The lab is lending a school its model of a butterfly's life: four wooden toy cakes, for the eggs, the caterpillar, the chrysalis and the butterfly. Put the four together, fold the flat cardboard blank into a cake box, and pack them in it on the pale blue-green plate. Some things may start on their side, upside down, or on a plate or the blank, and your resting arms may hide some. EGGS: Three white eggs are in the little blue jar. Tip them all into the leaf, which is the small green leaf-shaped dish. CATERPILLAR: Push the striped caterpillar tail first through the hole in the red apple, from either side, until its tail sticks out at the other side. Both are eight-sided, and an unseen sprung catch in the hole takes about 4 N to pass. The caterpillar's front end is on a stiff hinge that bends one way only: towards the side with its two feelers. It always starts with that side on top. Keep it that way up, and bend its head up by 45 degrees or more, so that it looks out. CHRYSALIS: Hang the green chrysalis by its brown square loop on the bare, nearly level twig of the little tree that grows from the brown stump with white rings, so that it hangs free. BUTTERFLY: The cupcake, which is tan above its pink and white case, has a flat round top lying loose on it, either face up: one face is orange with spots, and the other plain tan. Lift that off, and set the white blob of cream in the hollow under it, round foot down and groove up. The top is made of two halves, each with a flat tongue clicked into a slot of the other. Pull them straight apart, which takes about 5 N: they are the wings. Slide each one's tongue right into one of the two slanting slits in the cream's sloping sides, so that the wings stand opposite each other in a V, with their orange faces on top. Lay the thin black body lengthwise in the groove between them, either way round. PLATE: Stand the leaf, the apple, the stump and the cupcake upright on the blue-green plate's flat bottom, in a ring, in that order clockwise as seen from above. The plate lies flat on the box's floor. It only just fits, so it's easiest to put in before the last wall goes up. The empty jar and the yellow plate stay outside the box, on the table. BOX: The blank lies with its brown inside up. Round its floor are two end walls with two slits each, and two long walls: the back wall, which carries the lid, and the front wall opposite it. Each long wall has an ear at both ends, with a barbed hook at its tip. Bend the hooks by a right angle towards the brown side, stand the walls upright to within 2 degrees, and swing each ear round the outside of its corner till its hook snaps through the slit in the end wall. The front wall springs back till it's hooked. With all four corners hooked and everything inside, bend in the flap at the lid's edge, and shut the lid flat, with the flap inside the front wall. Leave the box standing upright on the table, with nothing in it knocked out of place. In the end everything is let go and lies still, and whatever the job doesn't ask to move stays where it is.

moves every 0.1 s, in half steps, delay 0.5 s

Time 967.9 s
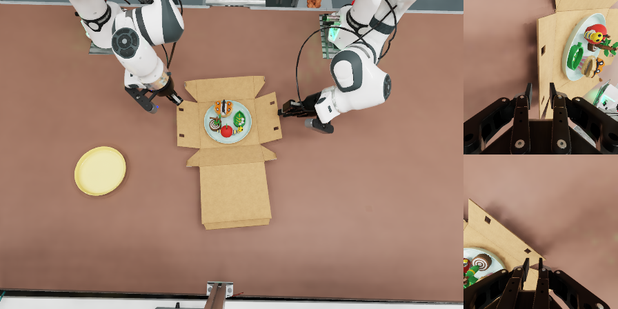C571 R447713376517598513424505565022e399571451 L544718368436575517424436495030e610573423

R491496482478460466506
R489500483477460467506
R489504483475460469506
R488510481473460470500
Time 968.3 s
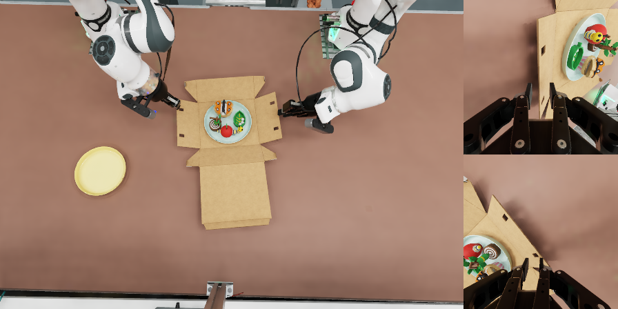C571 R447713372532594510416524548023e397571447 L544718368436575517424436495030e610573423

R488514481475462473500
R490518480476466477500
R493516481479472482500
R495514489485480491500
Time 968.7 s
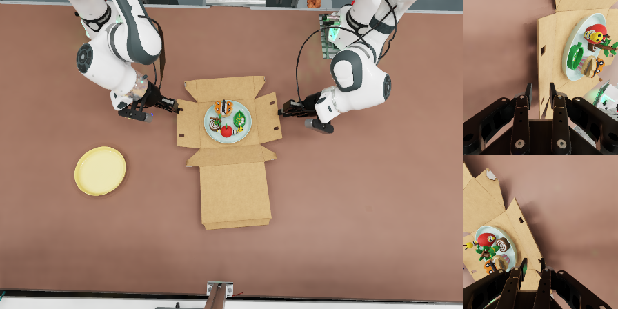C571 R446713368546589507415541531029e396571444 L544718368436575517424436495030e610573423

R496514493486482493500
R496512493485482491500
R495512492484480486500
R491514489484480486500
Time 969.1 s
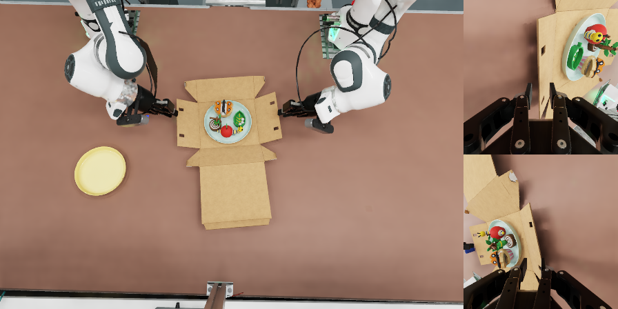C571 R445714364557582505418556513029e396573440 L544718368436575517424436495030e610573423

R488512493487486491500
R491510497491490497500
R495508503493492500500
R498504508494494499500
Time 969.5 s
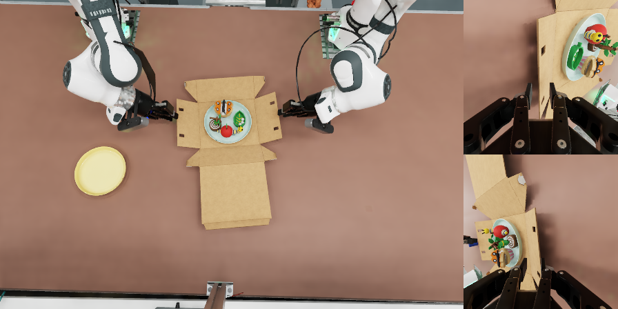C571 R446715362561579505421561504029e398575438 L544718368436575517424436495030e610573423

R497504509494494499500
R494504509496496500500
R491504508
R491504508
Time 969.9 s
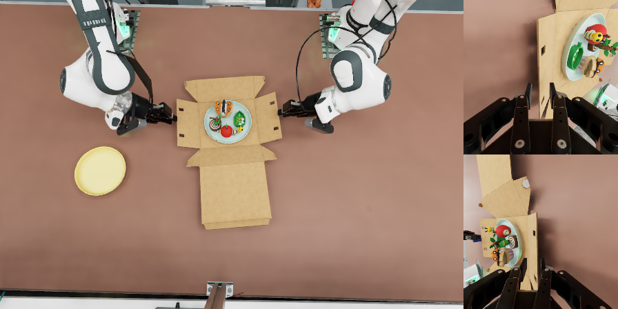C571 R445716360564577505423564498029e398576435 L544718368436575517424436495030e610573423

R493502507
R493500504
R497498502
R497496499
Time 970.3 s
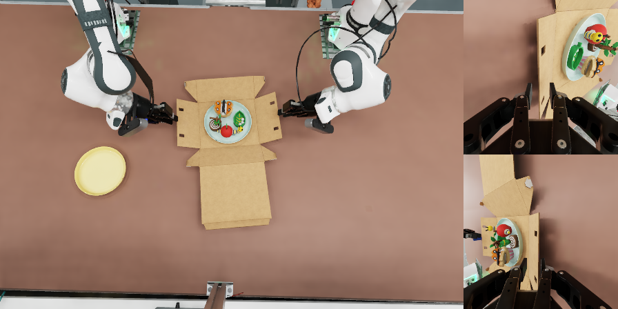C571 R445716360564577505423564496029e399576435 L544718368436575517424436495030e610573423

R499496498
R500496500
R500494500
R501494502
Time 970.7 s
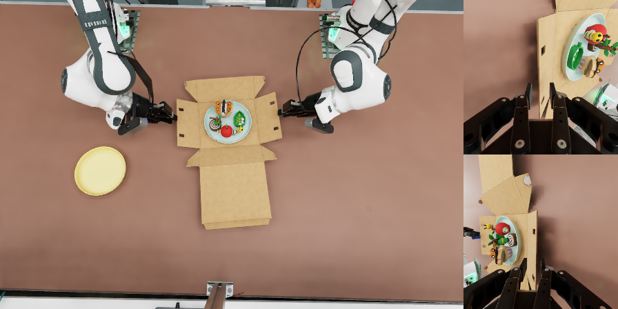C571 R445717361564577505423564495029e399576435 L544718368436575517424436495030e610573423

R501494502
R501494502
R501494502
R501496502
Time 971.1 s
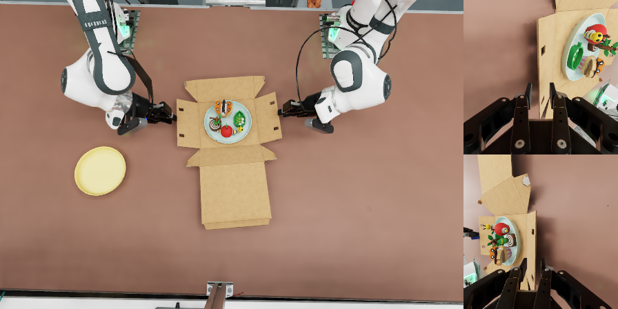C571 R444717361564577504423564495029e398576435 L544718368436575517424436495030e610573423

R501498502
hold
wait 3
R513516501 L491514504
R524530501 L478526507
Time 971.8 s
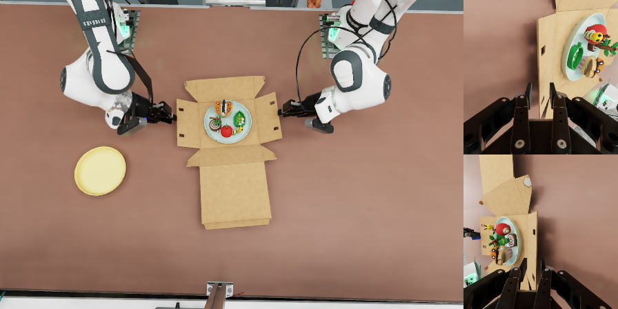C571 R445717361564577504423564495029e398576436 L544718368436575517424436495030e610574423

R536544501 L468538509
R539558498499496503500 L462548508499498498500
R527556494 L469540501
R517546486 L477528494
R509534485 L487514487
R506524484 L492506484495500503500
R516510485 L483494485494500502500
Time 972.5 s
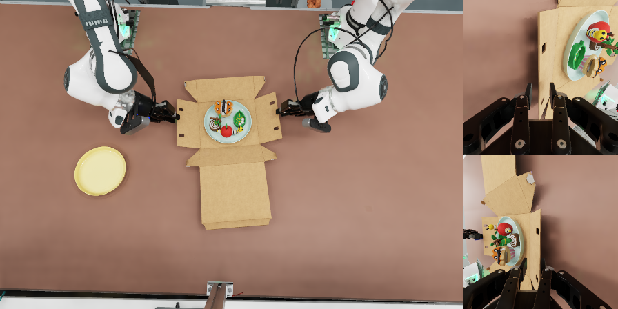C571 R449719363565576504425565496029e400577435 L541722371436575518423436493030e608575422

R525500487 L476486485494502502500
R531492489499498506500 L471476488496502498500
R532486494501500509500 L469470492497500495500
R535478499502500511500 L469466496499500491500
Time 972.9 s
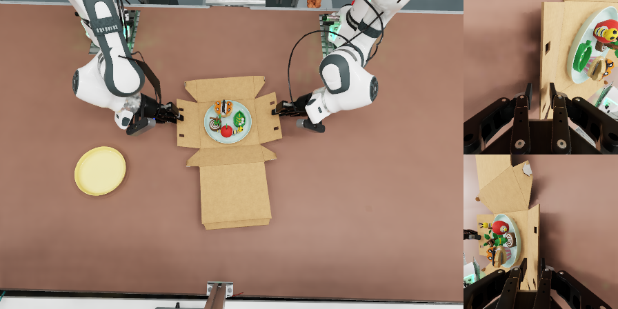C571 R450722363564576505424564495029e402579434 L540724371436575518423437492030e607576420

R539470501503500512500 L466458498501500487500
R541466505502498518500 L464454499501502483500
R539462506502498522500 L461452499500500478500
R537466505502498525495 L466456498501500476494
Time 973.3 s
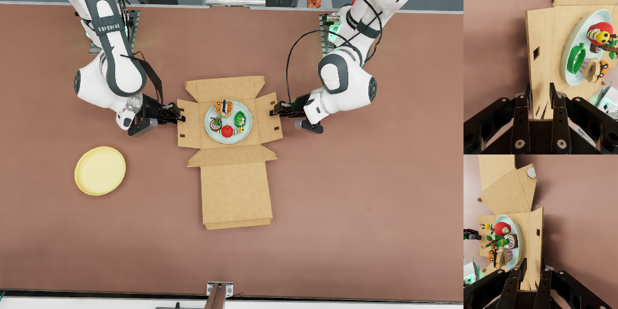C571 R453720362563578503423563494029e403579436 L537722369437576516423437494030e606576421

R535470506502500525495 L468462499500500474494
R529476505502500525494 L476468499502500473493
R525482505503500527500 L478474500502500473500
R524484504501500528500 L479476497500500471500
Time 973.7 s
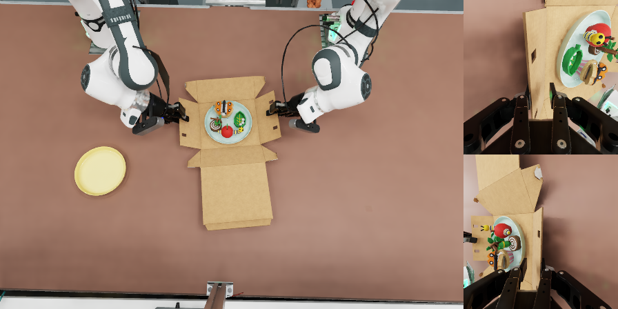C571 R456718362555583503417555493029e404578439 L533719369443581517418444493030e604575423

R524484501501500528500 L480476494499498472500
R525486498500500529500 L478476495499498472500
R524488497500500529500 L478478495500498474500
R523492492498500530500 L478478495502498473500
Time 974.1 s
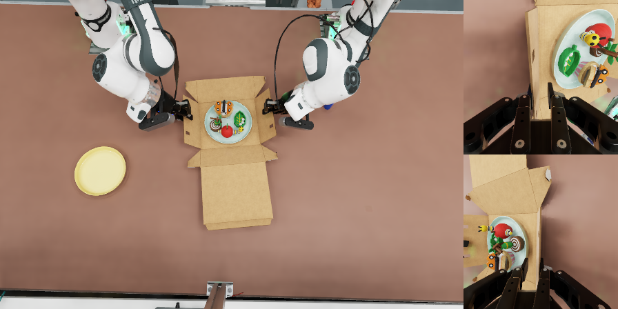C571 R460716362544590503410544493024e405577443 L530717369455587519411456494023e602575426

R522496490496500531500 L480480494503500472500
R521498489497500533500 L478484492503500472500
R522500490497500533500 L477488491503500472500
R524500489498500534495 L476494489502500470495
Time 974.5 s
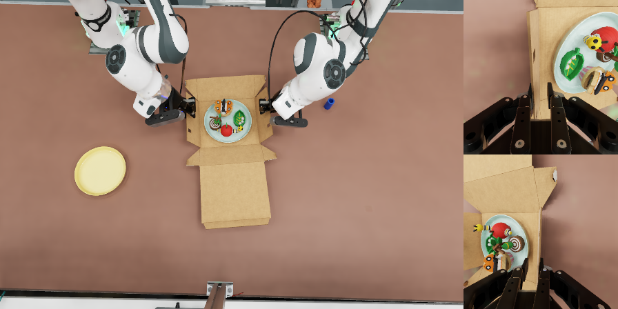C571 R462714364533595503406533493024e408577447 L527716369468593518405469493023e599575428

R524500489498500534495 L475496487502500470495
R523500488497500535494 L474496486501498468494
R522498486497502535500 L473496484501498468500
R517498486497502528500 L478496484499498477500
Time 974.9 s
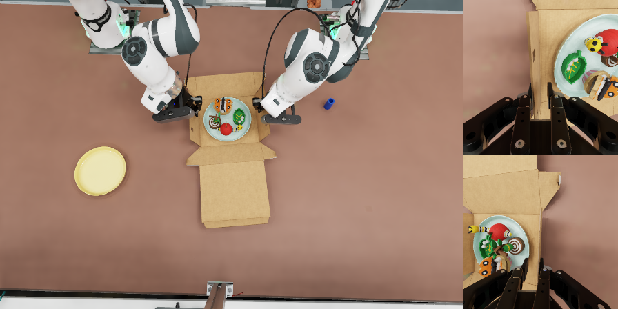C571 R464713364522598502403522493024e411578449 L526714369479596519402480493023e597575429

R512498485496502519500 L482496483500498486500
R505498485497500514500 L489496483499498491500
R501496487498500511500 L496494483498498494500
R500494488498502511500 L497492485497498495500
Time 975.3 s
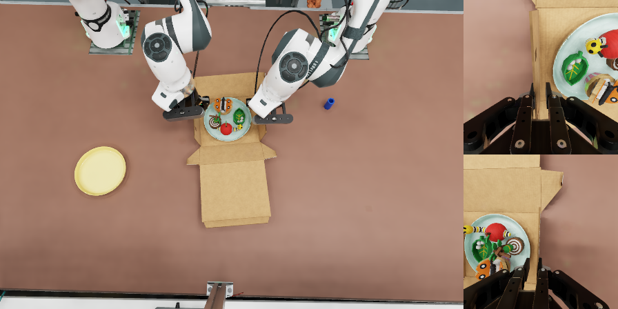C571 R467713365507600502401507492018e416582452 L523713370494597521400495493017e592578428

R501494490498502511500 L497492488497500495500
R499496491498502508500 L499494491
R501500494499500506500 L500496496
R500502496
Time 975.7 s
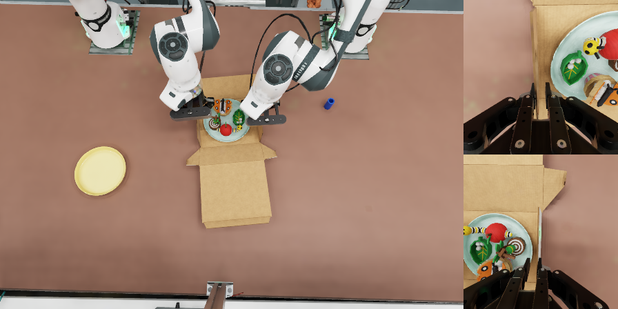C571 R468713364504600501400504492018e419584453 L522714369496597522400498493016e590580427

R494502499
R492500498
R488500500 L507502500
R486500500 L513502501
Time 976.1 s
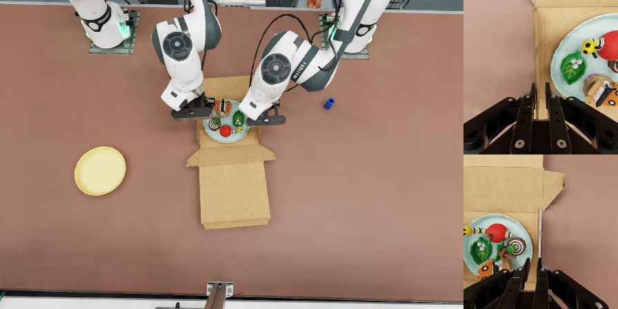C571 R469712363501600500400501493018e420585454 L522713368498598521400500493016e590580427

R486500500 L513472501
R487500501 L512442504500502500500
R488502503500500500483 L507438519496518500500
R489502505500500500483 L506442534490532499500
R489502505500500500483 L503464553487544501500
R494502506 L503486564488550503500
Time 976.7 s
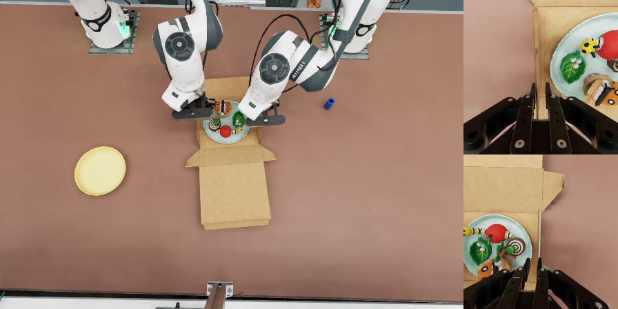C571 R468712362500600500400500493018e421585454 L521712367499598521400500493016e590579428

R494504506 L509506570488554503506
R494506506 L513514565486556504506
R494506506 L514516562484556505508
R494506506 L516512561484556505500
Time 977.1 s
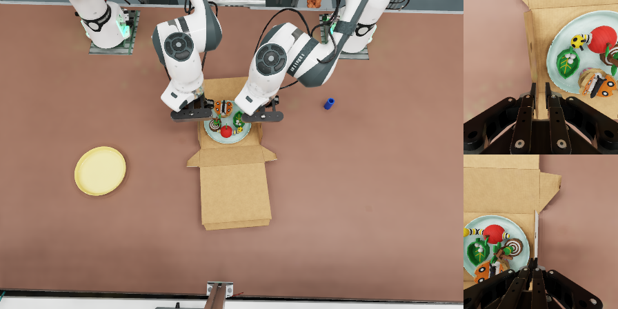C571 R467712362499600500400499493004e421585454 L519705368502599517400501503016e591578430

R494506506 L516510561485556507505
R494506506 L516508561485558507500
R494506506 L516506561485558507505
R494506506 L516506561484558505500
